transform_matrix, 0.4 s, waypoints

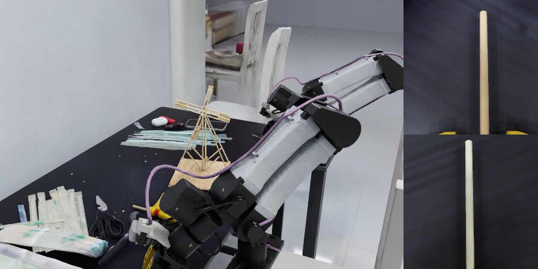R 185 -310 13, 60 -20 -77, -32 -95 0, 22. L 170 456 13, 59 41 -70, 58 -82 0, 22. Camera -256 1015 625, 43 -81 -40, -88 -47 0
right matrix: 0.730 -0.320 0.603 0.185 -0.247 -0.947 -0.203 -0.310 0.637 -0.001 -0.771 0.013; gripper: 0.022
left matrix: 0.570 0.577 0.585 0.170 0.402 -0.817 0.413 0.456 0.717 0.000 -0.698 0.013; gripper: 0.022

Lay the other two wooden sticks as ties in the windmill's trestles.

right matrix: 0.738 -0.312 0.599 0.184 -0.239 -0.950 -0.201 -0.309 0.631 0.005 -0.776 0.011; gripper: 0.023
left matrix: 0.567 0.584 0.581 0.170 0.410 -0.812 0.416 0.457 0.714 0.003 -0.700 0.013; gripper: 0.023
